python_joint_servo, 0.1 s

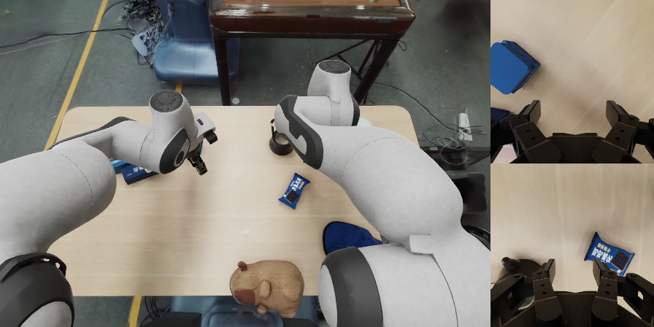R joints 10 31 -7 -99 4 120 47, 619 -203 119, -17 -1 -98, -98 1 17, 47. L joints 11 21 -19 -120 11 140 -11, 574 162 107, 0 0 -100, -77 -63 0, 79. Camera 238 -24 892, 39 2 -92, 5 -100 -1
right.servo_j([0.178, 0.535, -0.117, -1.734, 0.072, 2.088, 0.826])
right.gripper.move(0.047)
left.servo_j([0.185, 0.370, -0.340, -2.103, 0.194, 2.445, -0.185])
left.gripper.move(0.079)

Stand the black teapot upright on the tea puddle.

right.servo_j([0.190, 0.701, -0.090, -1.458, 0.070, 1.948, 0.816])
right.gripper.move(0.042)
left.servo_j([0.276, 0.369, -0.321, -2.090, 0.176, 2.435, 0.018])
